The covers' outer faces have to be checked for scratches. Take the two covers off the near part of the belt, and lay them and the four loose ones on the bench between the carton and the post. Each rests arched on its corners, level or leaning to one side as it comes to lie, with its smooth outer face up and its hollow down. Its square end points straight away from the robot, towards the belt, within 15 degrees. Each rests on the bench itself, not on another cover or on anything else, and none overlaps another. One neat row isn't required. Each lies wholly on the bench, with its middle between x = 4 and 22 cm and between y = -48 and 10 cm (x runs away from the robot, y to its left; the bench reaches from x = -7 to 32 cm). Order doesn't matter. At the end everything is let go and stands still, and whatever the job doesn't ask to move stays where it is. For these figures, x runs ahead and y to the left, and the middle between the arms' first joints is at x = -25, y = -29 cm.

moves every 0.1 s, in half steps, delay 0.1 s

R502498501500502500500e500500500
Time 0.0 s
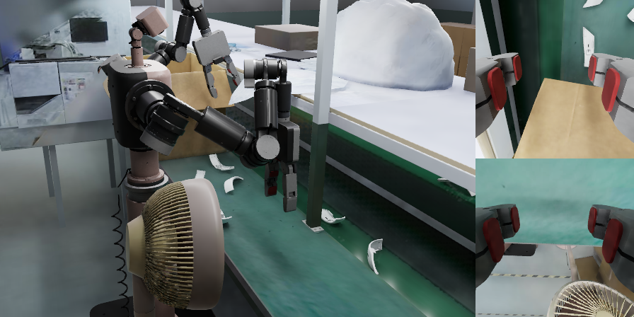C520 R534669609501600500538500408106e519618581 L487625811531594512412533466106e433583806

R506496507504508500500e500498500
R513490512506518500500e500496500
R521486517510526502500e501490503
R527480519512534503500e501490503
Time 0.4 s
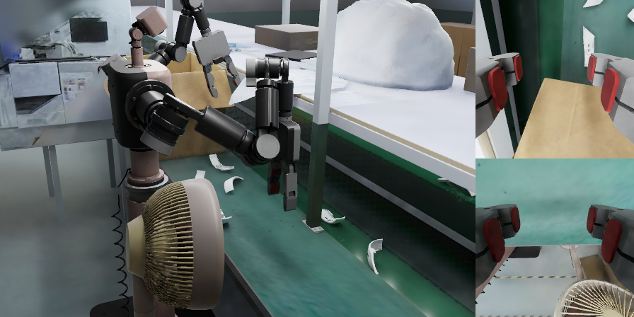C520 R536668610500600502529502404104e520617581 L487625811531594512412534466105e433583806

R532476522516544504500e503486503
R538472524517550505500e503486503
R542470524519556506500e502482505
R545468522520560508500e501482507
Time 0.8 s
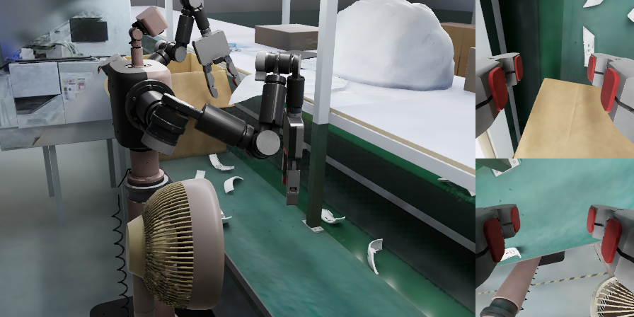C520 R543663614500599513494513401105e520613582 L487625811531594512412534466104e433583806

R546466521523564513500e501478507 L500500500500500500505
R546466519524566516500e501474507
R545468516522568520500e501474509
R539470516523570524500e500470511
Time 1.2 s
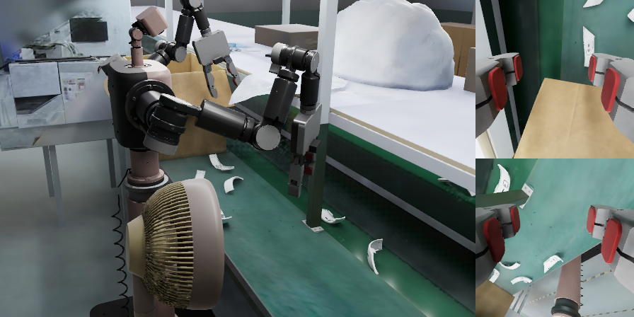C520 R552657617500596528446524419105e520609584 L487625811531594512412534466105e433583806

R533474514522570531500e500470511
R526480515523568535500e500468511
R517486518519566538500e499470513
R507494520516562541500e497468514
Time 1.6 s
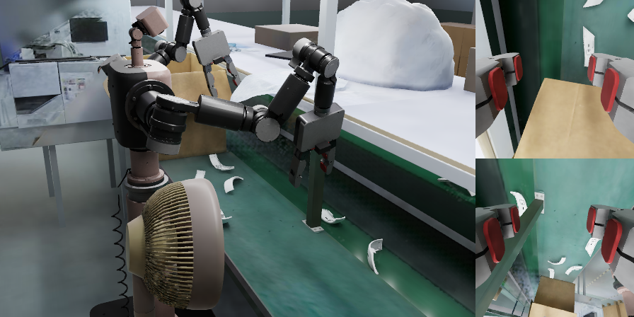C520 R558653620496590543408514462105e520602586 L487625811531594512412534466106e433583806

R494498526514556545500e496466516
R479502530511550548500e494464515
R466506536506542550500e494462515
R456508540502536548500e492462514
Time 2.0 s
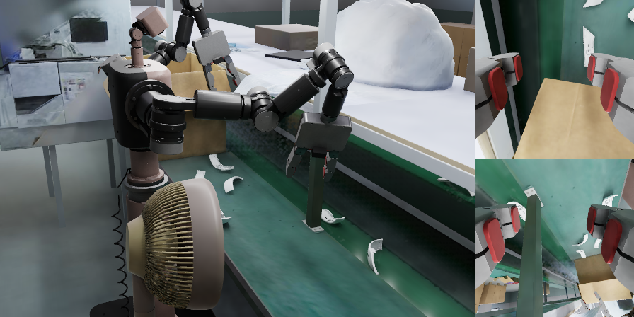C520 R556653625486584553402482504105e519595589 L487625811531594512412534466105e433583806

R444506542496530546500e491464518
R434506547493522545500e489460517
R426504545487514542500e488458513
R422502544483508536500e487460512
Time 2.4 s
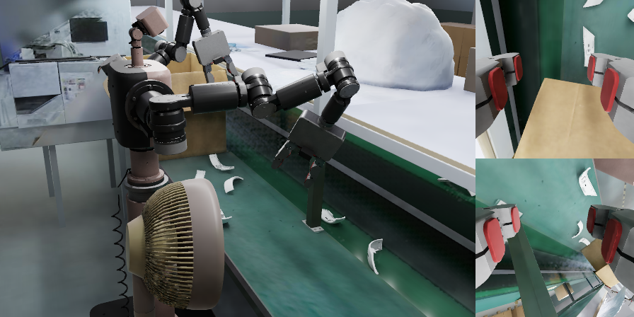C520 R543655633469579553417450526105e517587593 L487625811531594512412534466105e433583806

R421502535480502529500e485462516
R422496533478496523500e483462515
R429496527476494516500e484462513
R438498520475490507500e482464512
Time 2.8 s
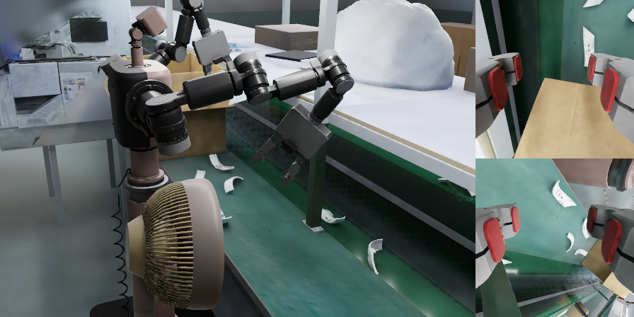C520 R528656639455578542429439536105e515579596 L487625811531594512412534466105e433583806

R447496513474488500500e481466516
R459494511476488495500e480470518
R471492514479486489500e480470511
R481492514481486484500e479470509
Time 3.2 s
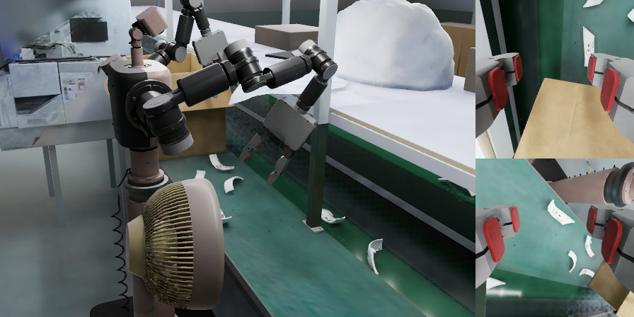C520 R516655642451585520427448543105e510571599 L487625811531594512412534466105e433583806

R490490520485486479500e479466504
R498488514486488477500e479468504
R506484517490488477500e479474509
R511484522493488475500e480476507
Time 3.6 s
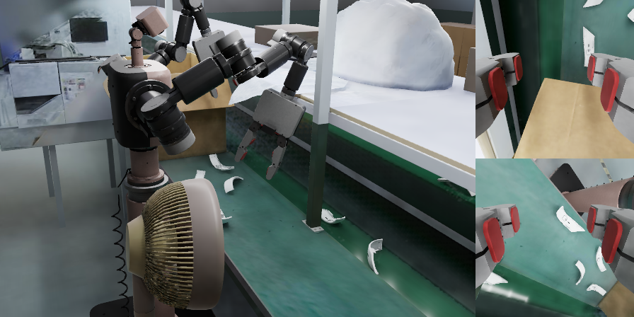C520 R515654644464593504416466542105e506565601 L487625811531594512412534466105e433583806

R512484524495490476500e483478506
R512484524497492480500e485482505
R512484524499492482500e488486504
R509486521500494485500e490488503
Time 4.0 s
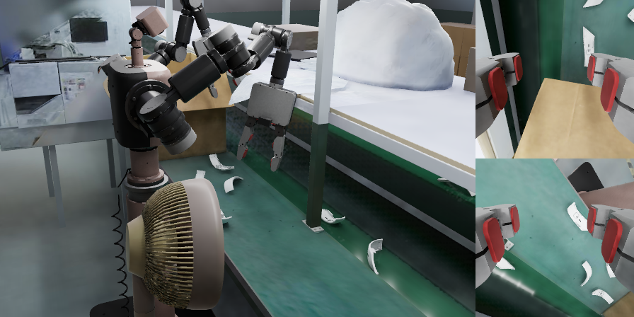C520 R517651648480598498409482538106e502561603 L487625811531594512412534466105e433583806

R506488517502496490500e493490497
R504492510502498494500e496494498
R501496507e499498497
R500498506
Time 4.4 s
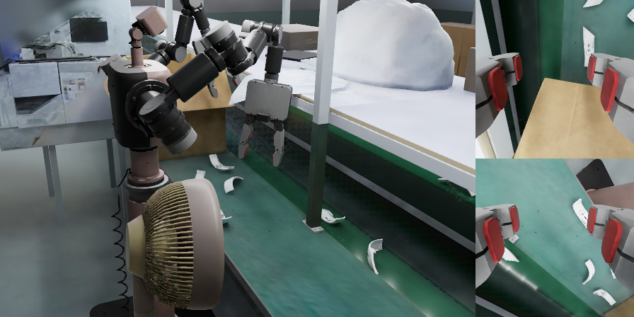C520 R519649650487599497407489536106e501559604 L487625811531594512412534466105e433583806

R498500506
R498500504
R498498504
hold
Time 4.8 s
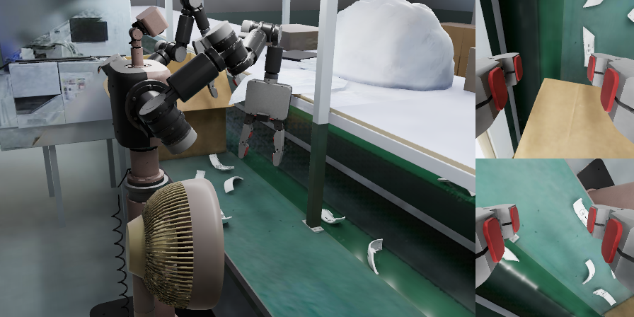C520 R519649650487599497407489536106e501559604 L487625811531594512412534466105e433583806

hold
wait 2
L501502498e500500500
L501506492495500502500e501500498
L500514483491498507500e502498494
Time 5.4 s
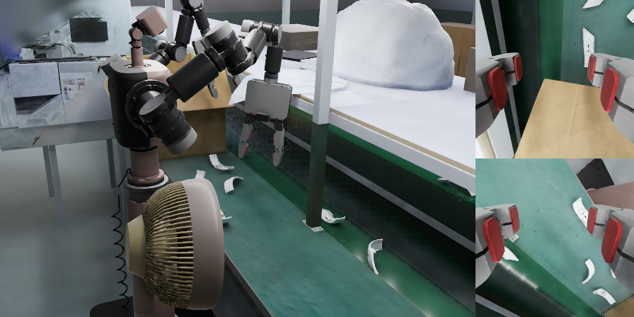C520 R519649650487599498407489536106e501559604 L487626811531594512412533466105e433583806

L500520474487498510500e506498491
L498526467483498510500e506498490
L499530461480496513500e506498490
L497534454476494516500e507496488
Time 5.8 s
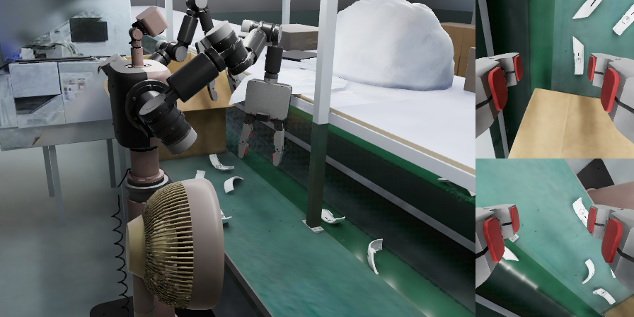C520 R519649650487599498407489536106e501559604 L487630805524597502411523461105e434582804

L492540445475494518500e508496486
L488542439474494522500e509498484
L483544435473492524500e509494482
L478546431472490526500e509498482
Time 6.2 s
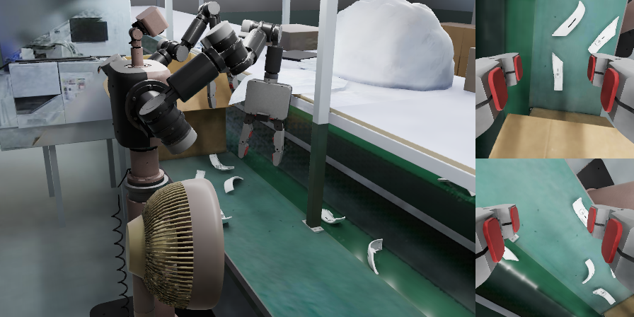C520 R519649650487599498407489536106e501559604 L485639794510598484411501454105e436581801

L474546427472490527500e510496480
L468544424474488528500e508496480
L462542422475488529500e508498480
L459538419475490531500e508496480
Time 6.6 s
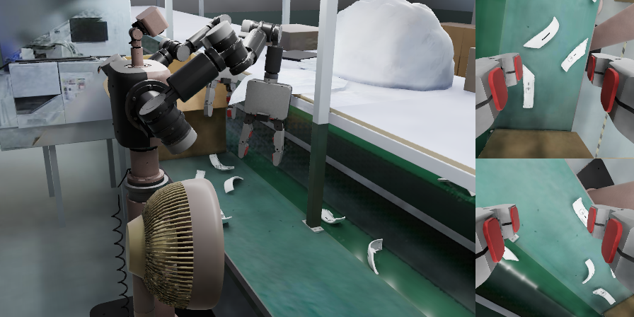C520 R519649650487599498407489536106e501559604 L479648778493593465418474449105e437580797

L454534421476488531500e511496479
L452530427479486530500e511500479
L451528430482488529500e511498479
L451522435484490528500e510504480
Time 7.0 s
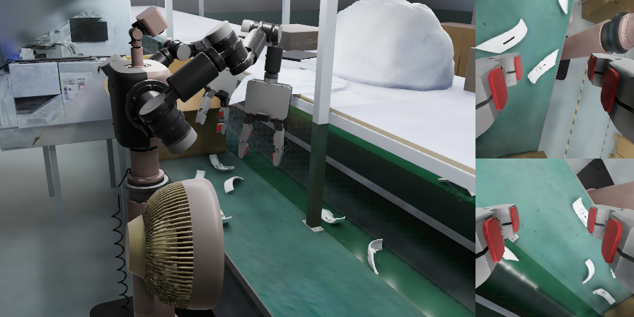C520 R519649650487599498407489536106e501559604 L469656762476582448431448449105e439579794

L451518439485490526500e509508482
L456514448488490525500e506502485
L460510454491492522500e507506488
L469508464493494517500e502498490
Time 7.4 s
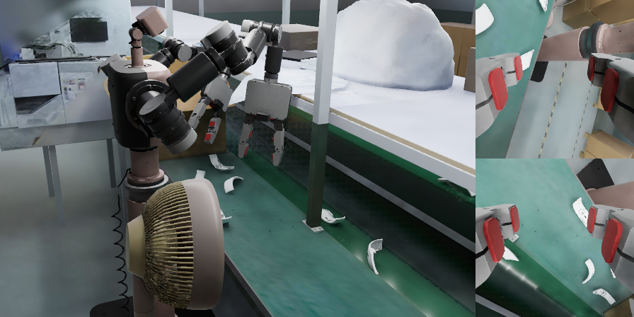C520 R519649650487599498407489536106e501559604 L459659750466571438446431451105e440579790

L478504474495496511500e500498494
L489502485498498506500e502498496
L496500494e501500498
hold
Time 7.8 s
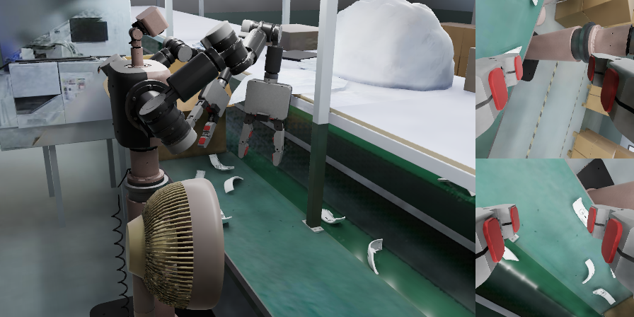C520 R519649650487599498407489536106e501559604 L455660745462566436453426452105e441579789

hold
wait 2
L504506510503500499500
L506512522506500496500
L514526546515504489500
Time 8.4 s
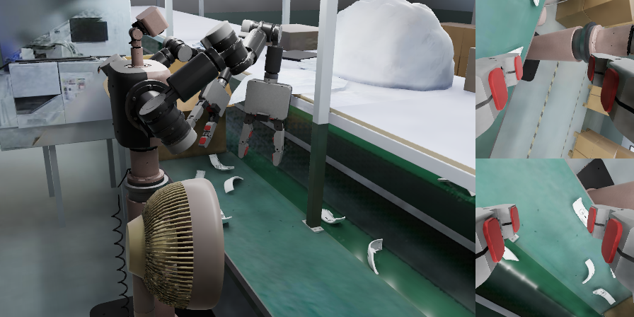C520 R519649650487599498407489536106e501559604 L456661746463568437452427451105e440579789

L517536570522508483500
L523548591530510480500
L526554606535512477500
L528556613537514478500
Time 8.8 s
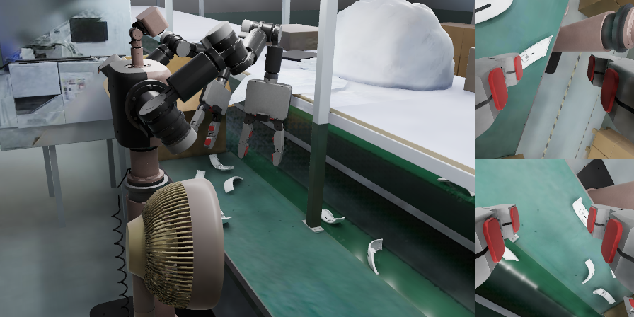C520 R519649650487599498407489536106e501559604 L460670763469582453440444442105e439573787

L529556611538516481500
L528556613537518483500
L528554613539520483500
L526554612540520486500
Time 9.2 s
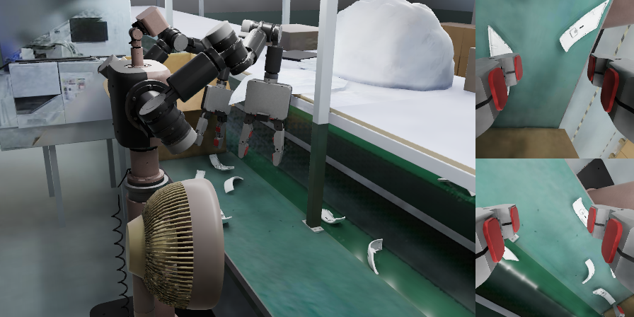C520 R519649650487599498407489536106e501559604 L466683787478596482426472439105e437567782

L527552610539520490500
L522546595533518494500
L519540581527516496500
L511528554519510497500
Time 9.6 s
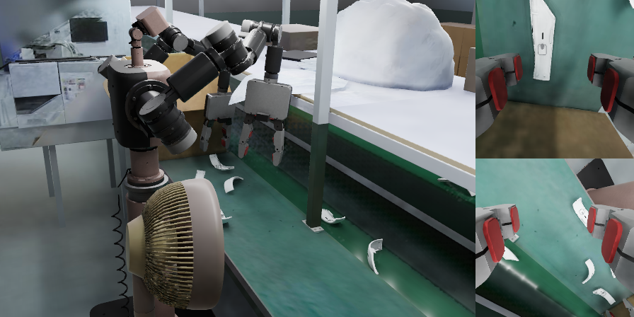C520 R519649650487599498407489536106e501559604 L472693809486598511416494446105e438566775

L504516532512506498500
L501506513506502500500
hold
hold
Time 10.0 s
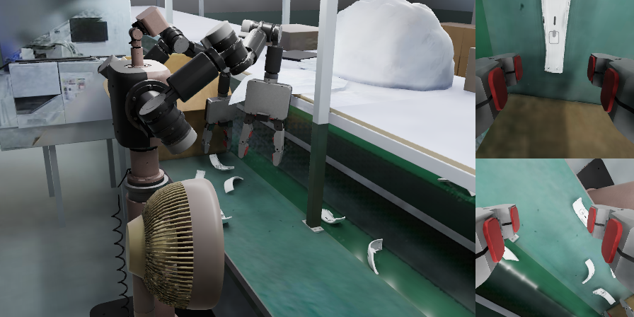C520 R519649650487599498407489536106e501559603 L473696815487597519414498449105e439568773

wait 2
R496500509507498503500 L499510502498502499495
R493500517513498505500 L498518504496502498495
R485500531530494510500 L494538509494502500489
R477500547545492516500 L493556512493502501489
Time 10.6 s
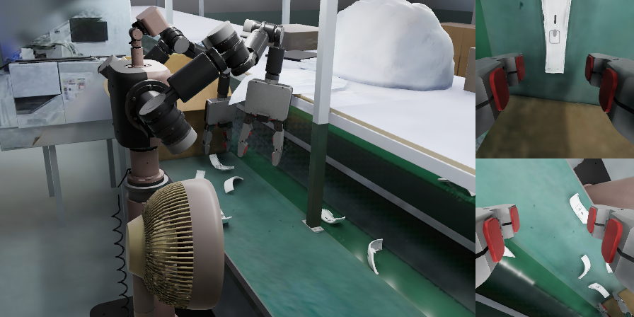C520 R517649654484599506407483532106e503560598 L473699816488598518414498450094e440569775

R471496555556490521500 L491562511496500500489
R468496563564488524500 L491562511496500498489
R470496559565490522500 L491544505497500501506
R470496557565492522500 L493526501499500502494
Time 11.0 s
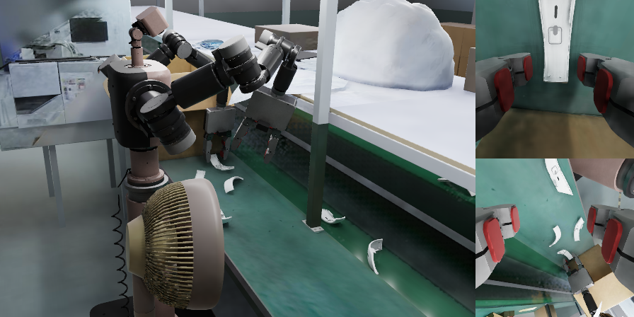C520 R511648667468584544409459511106e509569574 L472711819488598515413497450071e441575780

R472496553563492521500 L497512501500500500489
R473496552561492520500 L500504500500500500489
R473496550559492520500 L500502500500500500489
R474496548556492521500 L500502500500500500489
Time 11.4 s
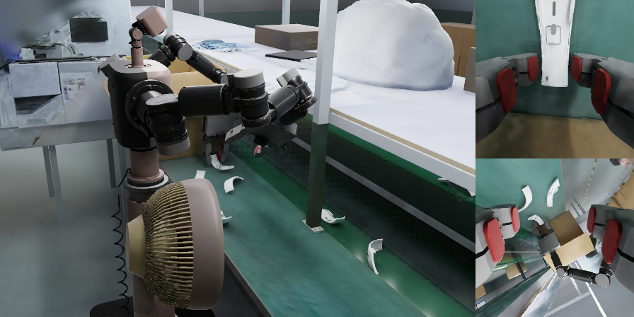C520 R504647679453549573416449480106e512589560 L471714819487598515413496450043e442577781

R473500550547494517500 L500502500500500500489
R472504549538498513500 L498504499500500500489
R473504539520498508500 L500504500500500500491
R480506529505500504500 L500502500500500500493
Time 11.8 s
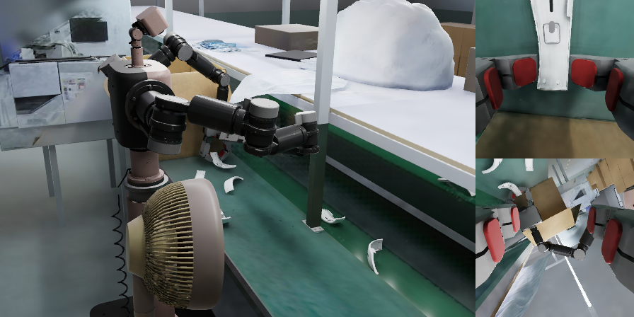C520 R498647689446518582423450460106e514606563 L471714819487598515413496450017e442577781

R489502517 L500502500500500500494
R494500504 L500500500500500500496
hold
hold
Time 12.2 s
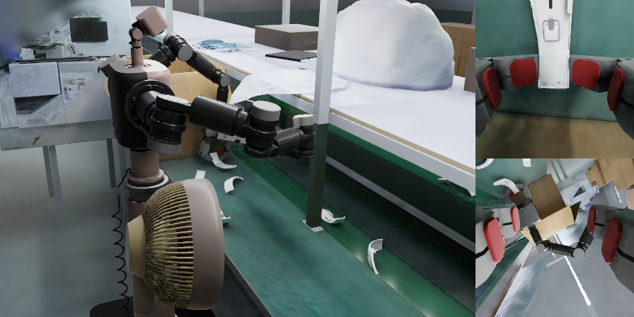C520 R497647692446517583423451460106e515608564 L471714819487598515413496450008e442577781

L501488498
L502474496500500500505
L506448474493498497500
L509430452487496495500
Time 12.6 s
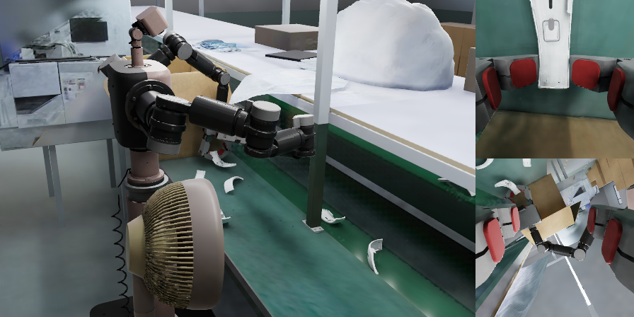C520 R497647692446517583423451460106e515608564 L471711818487598513414496450008e441574781

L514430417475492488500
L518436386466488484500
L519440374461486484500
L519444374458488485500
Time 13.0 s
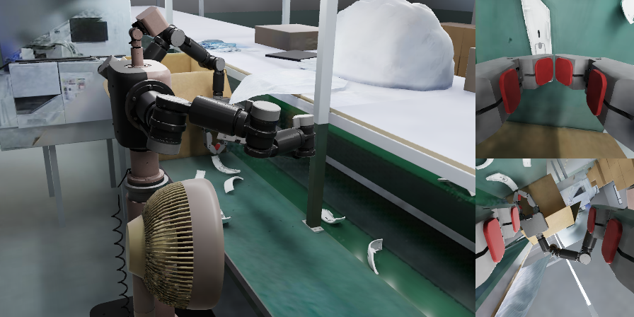C520 R497647692446517583423450460106e515608564 L473697799495600493417492445001e433562785

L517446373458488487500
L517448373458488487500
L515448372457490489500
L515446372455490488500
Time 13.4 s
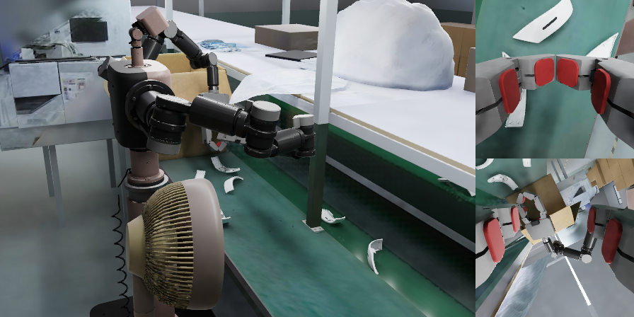C520 R497647692446517583423450460106e515608564 L476686772506593463421482442000e424556794

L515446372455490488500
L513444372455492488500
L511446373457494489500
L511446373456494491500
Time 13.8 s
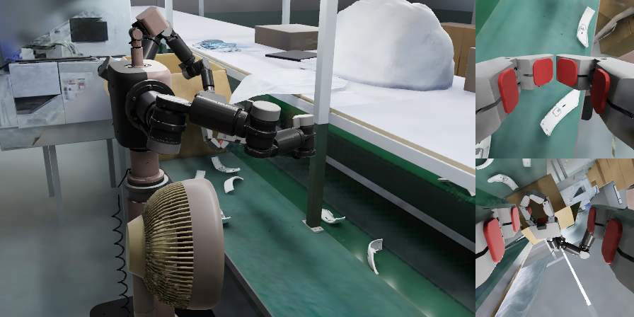C520 R497647692446517583423450460106e515608564 L480675744517575436422471445000e418558805

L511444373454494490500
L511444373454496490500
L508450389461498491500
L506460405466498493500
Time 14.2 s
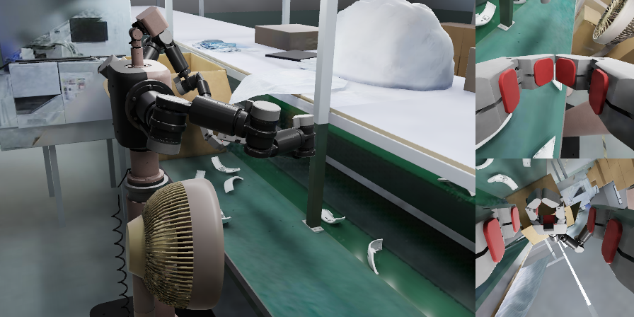C520 R497647692446517583423450460106e515608564 L483663718525549416421461454000e417569814

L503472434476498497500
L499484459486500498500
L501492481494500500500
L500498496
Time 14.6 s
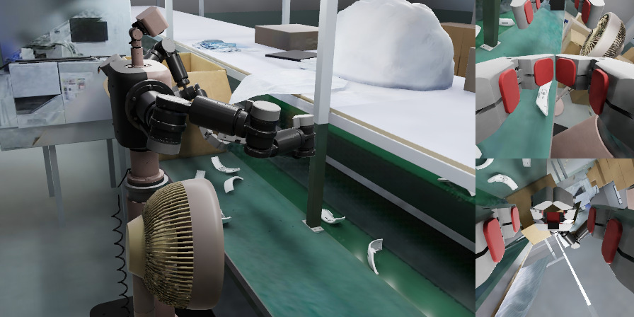C520 R497647692446517583423450460106e515608564 L483658706527534410420456459000e419579817

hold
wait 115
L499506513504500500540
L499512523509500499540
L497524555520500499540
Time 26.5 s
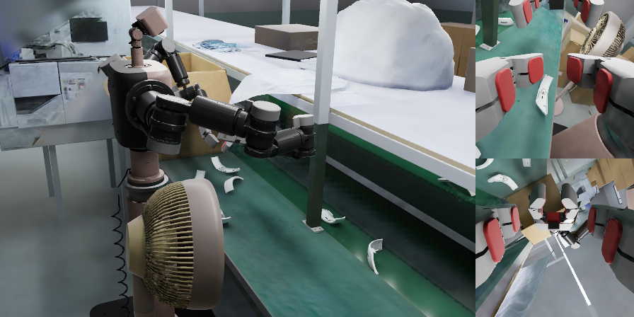C520 R497647692446517583423450460106e515608564 L483659707527536410420457459034e419577817

L496534580529500499540
L497544604538500498540
L495550619543500500531
L494552627546502504516
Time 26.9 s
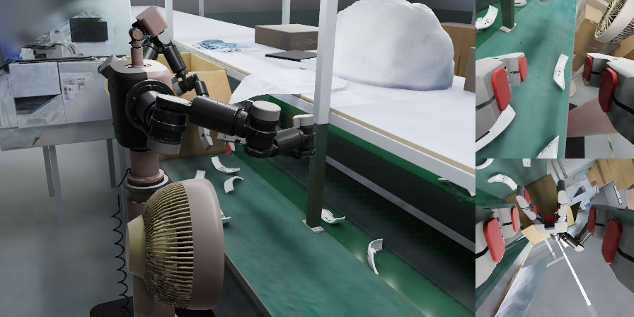C520 R497647692446517583423450460106e515608564 L482667725526555421420467451098e414567815

L494550627546504504500
L493550629545504505500e501454455
L491548628545504507500
L491546628544506509500
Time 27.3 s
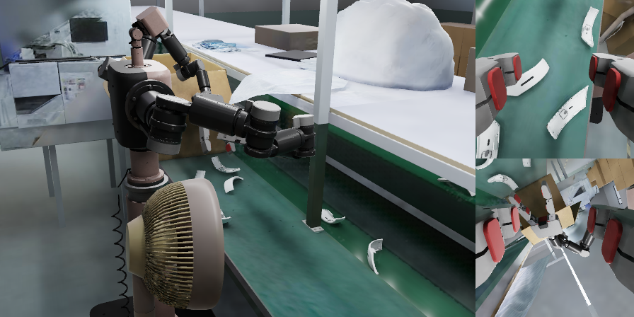C520 R497647692446517583423450460106e515608564 L480678752522579443419482444106e414556806

L491546630545506512500
L489546629544506514500
L489544629543506515500
L488542631542504519500
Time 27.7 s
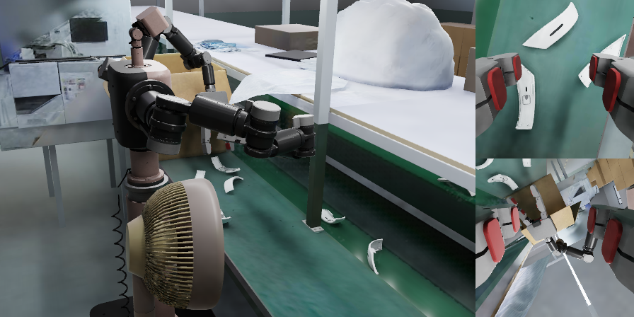C520 R497647692446517583423450460106e515608564 L478687779512595471418494444106e421553794

L486542630542504519500
L489536612536504517500
L490530595530504516500
L491522565521504511500
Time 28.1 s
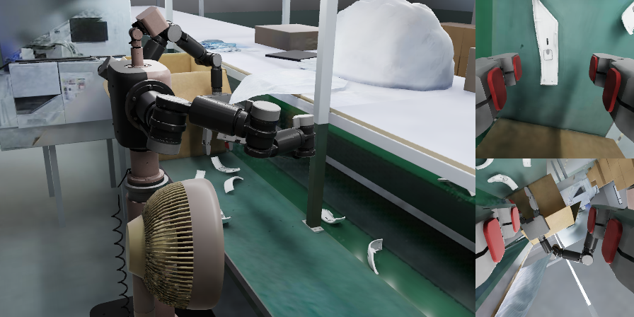C520 R497647692446517583423450460106e515608564 L476695804499600499417499445106e431559783

L494514541512502507500
L497506518505500504500
L500502506
hold
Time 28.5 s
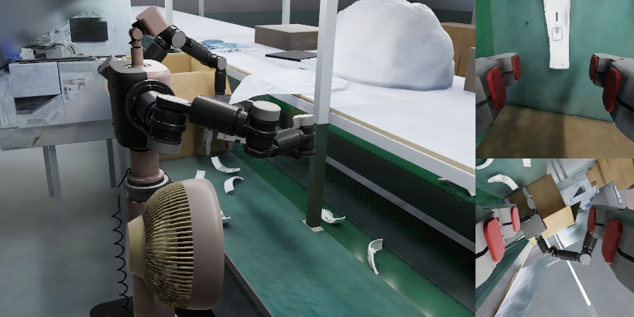C520 R497647692446517583423450460106e515608564 L475697812495600507416499446106e436564781

hold
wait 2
R510494491 L498508499500502500495
R518488483503502499500 L496516498498502499495
R526482483509506495500 L494534498496504498489
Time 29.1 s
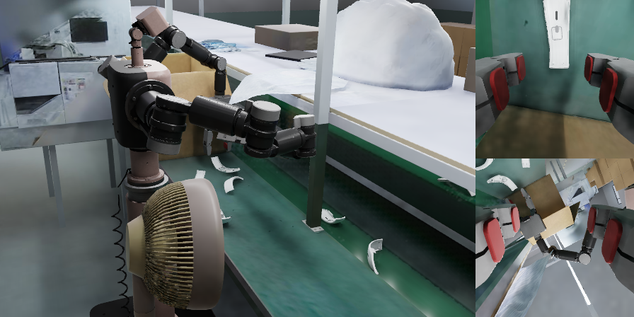C520 R497646691446517583423450460106e514608564 L475698812495600507416499446099e436564781

R531478482513508494500 L493550497496508498489
R515490500507504499500 L491556496497506501492
R494502519 L494556498497502501489
R491502516 L496540498498500499513
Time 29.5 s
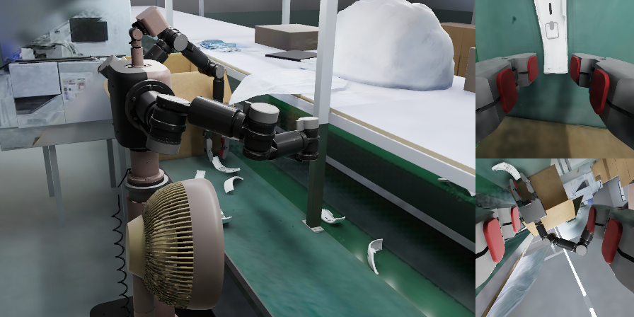C520 R502643689450513586420455460106e513609561 L473709812495600505414498449066e437568784

R495500502 L496524498
L502510501500500500512
L503504503
L503500503
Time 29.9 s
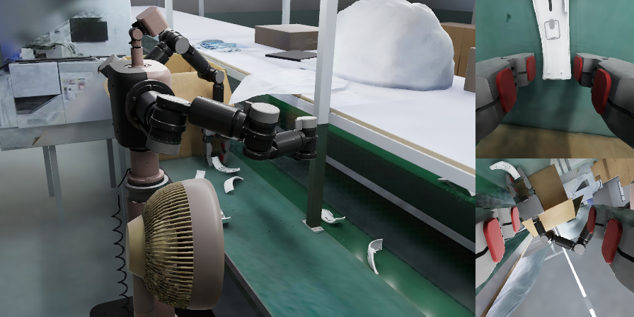C520 R501643691450513585420455460106e514609562 L473713812495600505414499449068e438571786

L505500504
L504500502500500500489
L500502500500500500489
L500504500500500500489
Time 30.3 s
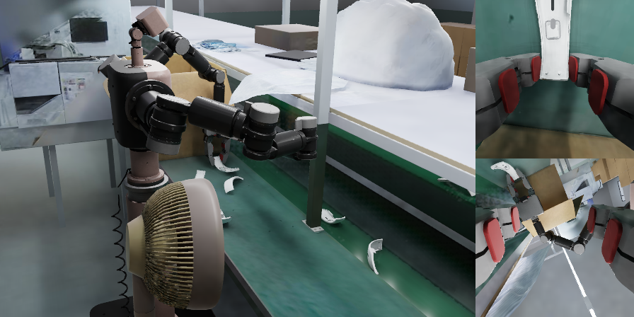C520 R501643691450513585420455460106e514609562 L474713813496600505414499449052e439571786

L500504500500500500489
L500506500500500500489
L500510500500500500489
L500508500500500500491
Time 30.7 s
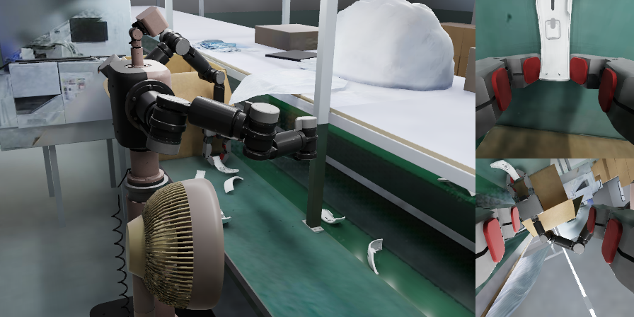C520 R501643691450513585420455460106e514609562 L474714813495600505414498449021e439572786

L500504500500500500494
L500502500500500500494
L500500500500500500496
hold
